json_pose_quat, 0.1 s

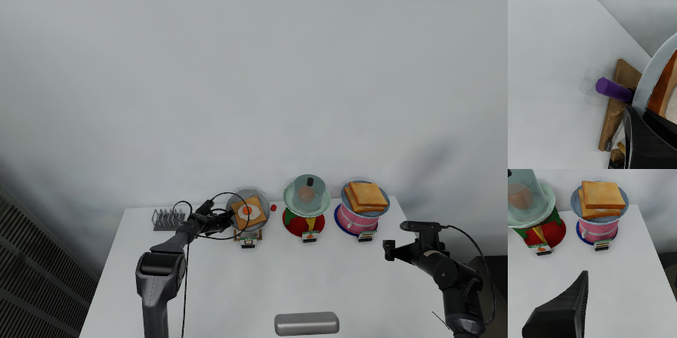R 261 -364 262, 70 -9 -70, -12 -99 1, 96. L 506 149 55, 51 -45 -74, 23 -75 61, 5. Camera -101 59 959, 70 -2 -71, -5 -100 -2
{"right": {"position": [0.261, -0.364, 0.262], "rotation": [0.028, 0.921, -0.052, 0.384], "gripper": 0.096}, "left": {"position": [0.506, 0.149, 0.055], "rotation": [0.291, 0.912, 0.195, 0.216], "gripper": 0.005}}

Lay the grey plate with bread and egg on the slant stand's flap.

{"right": {"rotation": [0.028, 0.922, -0.052, 0.384]}, "left": {"position": [0.500, 0.150, 0.050], "rotation": [0.288, 0.912, 0.200, 0.212], "gripper": 0.000}}
